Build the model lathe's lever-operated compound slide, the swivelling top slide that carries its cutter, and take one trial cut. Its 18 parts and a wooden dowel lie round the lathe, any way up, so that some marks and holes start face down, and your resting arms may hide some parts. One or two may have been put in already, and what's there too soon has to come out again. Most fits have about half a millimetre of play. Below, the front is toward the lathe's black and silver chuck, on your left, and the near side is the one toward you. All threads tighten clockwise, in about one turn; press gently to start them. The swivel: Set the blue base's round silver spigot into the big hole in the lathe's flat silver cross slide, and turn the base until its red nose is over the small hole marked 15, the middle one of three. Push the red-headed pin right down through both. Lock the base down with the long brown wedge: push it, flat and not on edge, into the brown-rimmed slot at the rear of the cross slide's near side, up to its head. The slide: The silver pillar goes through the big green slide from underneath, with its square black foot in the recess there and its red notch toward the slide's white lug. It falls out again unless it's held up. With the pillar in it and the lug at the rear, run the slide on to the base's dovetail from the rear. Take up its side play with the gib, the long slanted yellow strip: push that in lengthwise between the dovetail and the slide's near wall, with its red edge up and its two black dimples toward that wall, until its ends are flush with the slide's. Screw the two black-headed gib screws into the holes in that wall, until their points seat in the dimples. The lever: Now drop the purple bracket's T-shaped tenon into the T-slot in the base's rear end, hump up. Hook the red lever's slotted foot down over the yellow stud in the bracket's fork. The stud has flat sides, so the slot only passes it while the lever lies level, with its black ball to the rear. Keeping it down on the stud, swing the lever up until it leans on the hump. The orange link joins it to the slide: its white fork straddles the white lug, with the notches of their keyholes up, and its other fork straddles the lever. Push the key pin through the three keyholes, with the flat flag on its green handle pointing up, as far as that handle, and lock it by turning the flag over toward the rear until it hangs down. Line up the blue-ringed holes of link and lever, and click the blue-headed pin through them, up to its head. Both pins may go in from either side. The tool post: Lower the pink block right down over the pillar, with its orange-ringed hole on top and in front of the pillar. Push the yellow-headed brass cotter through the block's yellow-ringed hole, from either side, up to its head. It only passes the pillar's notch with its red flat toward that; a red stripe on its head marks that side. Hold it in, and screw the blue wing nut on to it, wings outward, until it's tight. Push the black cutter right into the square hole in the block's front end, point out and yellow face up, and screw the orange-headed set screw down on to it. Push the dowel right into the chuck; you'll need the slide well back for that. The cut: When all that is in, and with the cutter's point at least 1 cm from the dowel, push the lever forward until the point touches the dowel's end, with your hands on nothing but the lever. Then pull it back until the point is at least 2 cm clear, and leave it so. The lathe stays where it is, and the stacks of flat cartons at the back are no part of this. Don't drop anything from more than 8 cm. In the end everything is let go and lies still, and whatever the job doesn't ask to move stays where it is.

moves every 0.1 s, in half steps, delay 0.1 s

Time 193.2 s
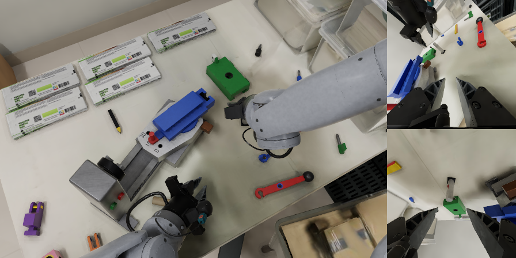C563 R529680364492580559402503482067e581568316 L501689313540554574543559432022e414624226

R487490574481478493509
R481492572480476495500
R481494572483478494500
R483498568481476493500
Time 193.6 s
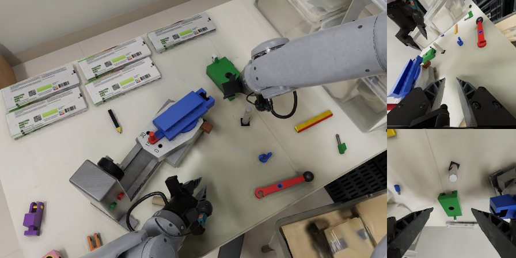C563 R526680376487589543407503465081e578566316 L501689313540554574543559432022e414624226

R482500564483476494500
R487502557487482494500
R487504544489486494500
R489510532492490497500
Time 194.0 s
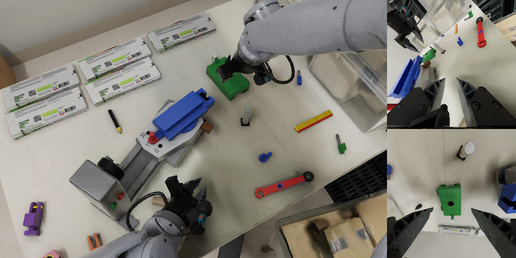C563 R523680387485595529413501450081e568570319 L501689313540554574543559432022e414624226

R491514525496492499500
R494514517496494499500
R493510514496496499500
R492508512
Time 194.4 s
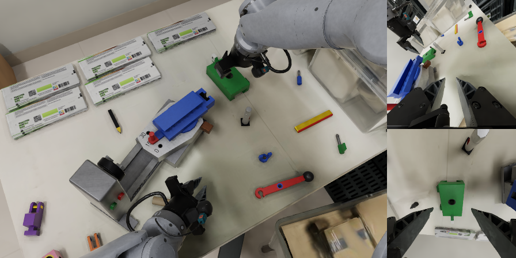C563 R522683391485596524416500446081e563575321 L501689313540554574543559432022e414624226

R492506510498496499500
R493506508
R494506511500498500500
R495506509498496499500
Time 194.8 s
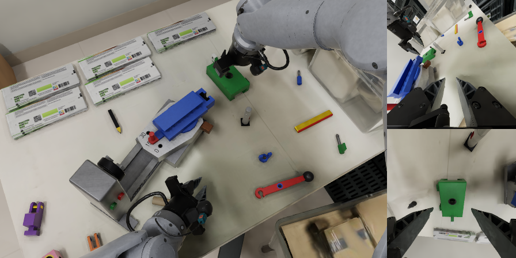C563 R522685393485596522417500444081e560578322 L501689313540554574543559432022e414624226

R495502509
R495500507
R497498503
R497496501
